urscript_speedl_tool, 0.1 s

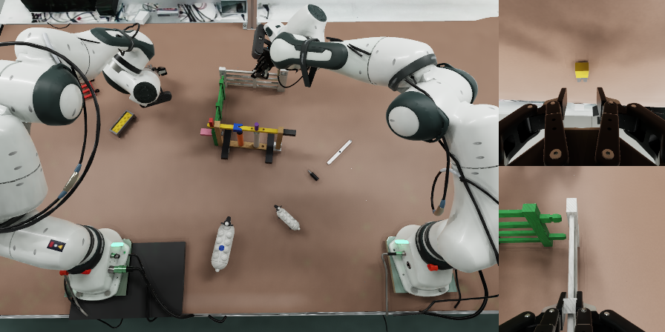R 20 956 730, -51 86 5, 10 0 100, 15. L -409 1004 779, -25 64 72, -95 -1 -32, 40. Camera 1055, 0 94 34, 100 0 0

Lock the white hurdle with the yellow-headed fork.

speedl(in_tool([0.000, -0.006, 0.001, 0.00, 0.00, 0.00]), a=5) # right
rq_move(255) # right
speedl(in_tool([0.000, 0.000, 0.000, 0.00, 0.00, 0.00]), a=5) # left
rq_move(140) # left
